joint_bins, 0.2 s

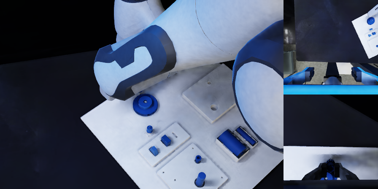R joints 13 41 3 -105 -4 147 35, 617 -81 49, 0 0 -100, 47 -89 0, 14. L joints 0 -38 1 -160 0 119 46, 321 258 307, -4 0 -100, 0 -100 0, 78. Camera 128 27 750, 54 -13 -83, -23 -97 0

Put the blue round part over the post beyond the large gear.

128 130 128 129 128 129 128 0 128 128 128 128 128 128 128 255
